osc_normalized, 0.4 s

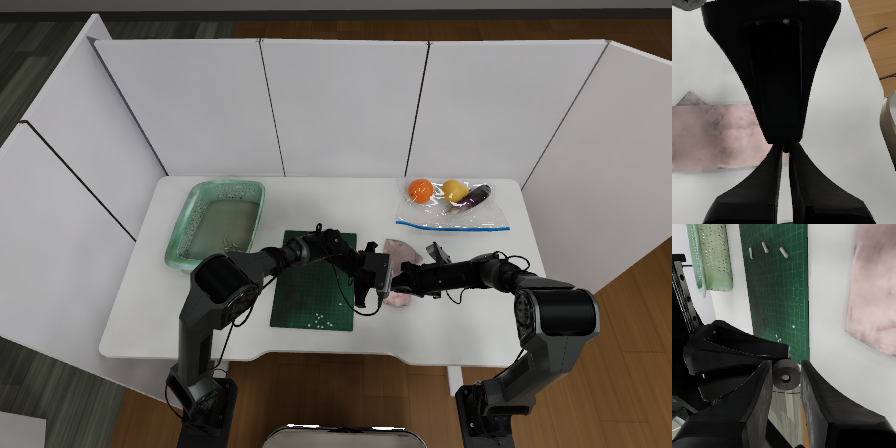R 258 -120 120, 10 80 -60, -8 -59 -80, 21. L 260 -91 111, -8 -62 -78, -98 20 -6, 5. Camera -131 -2 993, 54 3 -84, 3 -100 -2

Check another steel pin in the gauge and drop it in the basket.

[0.007, -0.001, -0.003, 0.003, -0.003, -0.003, 1.00, 0.005, -0.001, 0.000, 0.007, -0.002, -0.008, 1.00]
